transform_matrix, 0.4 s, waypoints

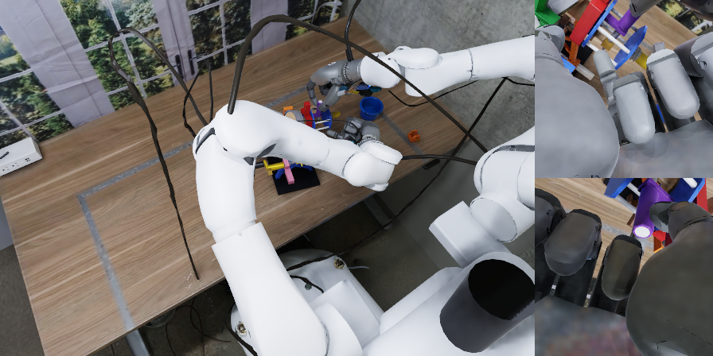R 506 -214 250, -6 10 -99, -96 27 8, 7, tips -51 -147 230, -53 -164 233, -24 -130 145, -1 -129 144, 15 -131 138. L 416 -172 249, 91 32 -26, 25 -93 -28, 32, tips -56 148 222, -56 188 221, -26 152 124, -7 162 127, 13 158 114. Camera -15 290 1093, 42 -27 -87, -54 -84 0
right matrix: -0.278 -0.959 -0.060 0.506 -0.958 0.271 0.098 -0.214 -0.078 0.085 -0.993 0.250; gripper: 0.007; thumb: -0.051 -0.147 0.230; index: -0.053 -0.164 0.233; middle: -0.024 -0.130 0.145; ring: -0.001 -0.129 0.144; little: 0.015 -0.131 0.138
left matrix: 0.331 0.251 0.910 0.416 -0.188 -0.927 0.324 -0.172 0.925 -0.279 -0.259 0.249; gripper: 0.032; thumb: -0.056 0.148 0.222; index: -0.056 0.188 0.221; middle: -0.026 0.152 0.124; ring: -0.007 0.162 0.127; little: 0.013 0.158 0.114

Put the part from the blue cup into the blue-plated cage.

right matrix: -0.276 -0.959 -0.063 0.506 -0.958 0.269 0.099 -0.213 -0.078 0.087 -0.993 0.249; gripper: 0.026; thumb: -0.056 -0.138 0.234; index: -0.055 -0.168 0.235; little: 0.015 -0.132 0.138
left matrix: 0.329 0.251 0.910 0.416 -0.188 -0.927 0.324 -0.172 0.925 -0.278 -0.258 0.249; gripper: 0.034; thumb: -0.056 0.149 0.221
